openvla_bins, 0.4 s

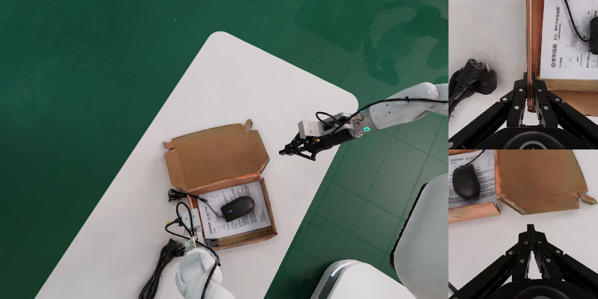R 186 9 1162, -71 31 63, -8 -93 36, 0. L -75 281 1123, -5 9 99, 97 -24 7, 6. Camera 1191, 0 -29 -96

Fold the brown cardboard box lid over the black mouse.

113 124 160 123 126 144 0 128 128 128 128 128 128 0
